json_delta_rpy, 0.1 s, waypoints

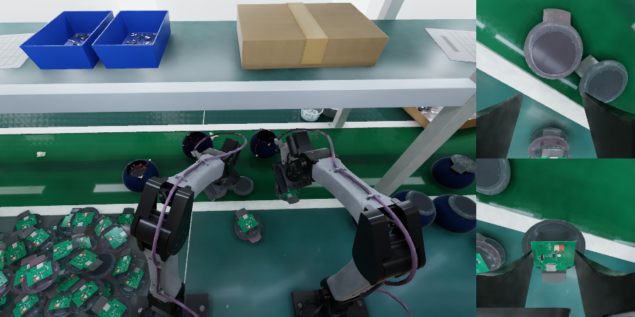R 342 -147 111, 41 13 -90, 29 -96 0, 58. L 368 91 62, 35 19 -92, 61 -79 7, 86. Camera -83 44 799, 63 -2 -77, -3 -100 0

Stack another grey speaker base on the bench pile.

{"right": {"position": {"x": -35.3, "y": 27.2, "z": 8.4}, "rotation": {"roll": -1.0, "pitch": 0.0, "yaw": 0.7}, "grip": 0.49}, "left": {"position": {"x": 46.2, "y": 25.7, "z": 1.5}, "rotation": {"roll": 1.1, "pitch": -2.5, "yaw": 0.9}, "grip": 1.00}}
